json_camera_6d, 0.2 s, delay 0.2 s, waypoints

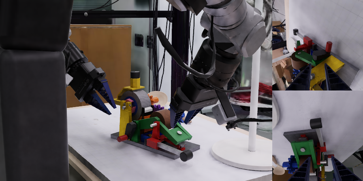R 108 80 964, -26 76 60, -81 17 -57, 42. L -72 52 1105, 61 74 -29, -53 65 55, 27. Camera 385, 0 -98 -21
{"right": {"position": [0.108, 0.080, 0.964], "rotation": [0.531, 0.630, -0.566, -0.807, 0.172, -0.565], "gripper": 0.042}, "left": {"position": [-0.072, 0.052, 1.105], "rotation": [-0.591, 0.180, -0.786, -0.529, 0.650, 0.546], "gripper": 0.027}}

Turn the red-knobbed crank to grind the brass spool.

{"right": {"position": [0.099, 0.072, 0.962], "rotation": [0.504, 0.643, -0.577, -0.827, 0.165, -0.538], "gripper": 0.042}, "left": {"position": [-0.071, 0.036, 1.104], "rotation": [-0.595, 0.195, -0.780, -0.516, 0.652, 0.556], "gripper": 0.029}}
